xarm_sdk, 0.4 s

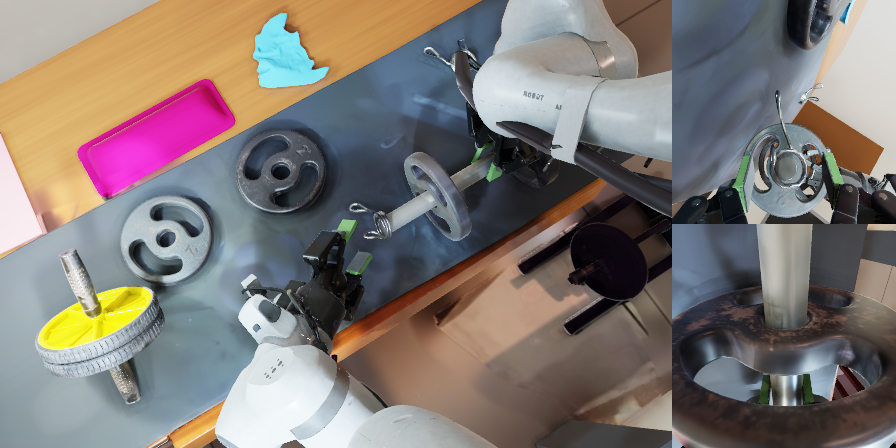R 557 -261 72, -25 19 -95, -97 -1 25, 28. L 562 -22 74, 49 -79 -37, 60 0 80, 64. Camera 390 119 1005, 22 -14 -97, -53 -85 0
right.set_servo_cartesian([556.6, -261.2, 72.5, 165.2, 10.8, -92.4])
right.set_gripper_position(269)
left.set_servo_cartesian([562.0, -22.0, 74.3, 114.6, 28.6, 43.9])
left.set_gripper_position(620)

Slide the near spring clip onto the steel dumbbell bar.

right.set_servo_cartesian([559.2, -263.4, 70.5, 165.8, 10.3, -91.9])
right.set_gripper_position(0)
left.set_servo_cartesian([557.0, -23.4, 78.0, 114.7, 28.5, 44.5])
left.set_gripper_position(622)
